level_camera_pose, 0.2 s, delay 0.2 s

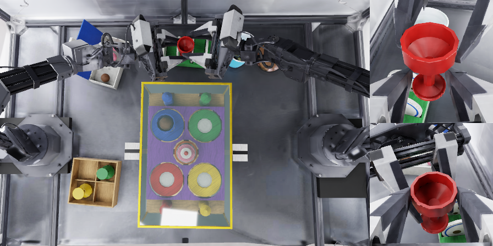R 3 643 261, -92 34 17, 18 0 98, 44. L -7 682 261, 93 33 17, 18 -1 -98, 32. Camera 865, -1 100 9, 100 1 0
R501661315408534517518500598044 L498670315593533517518499402032

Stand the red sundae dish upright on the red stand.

R501661315408534517518500598000 L498671315593533517518499402000
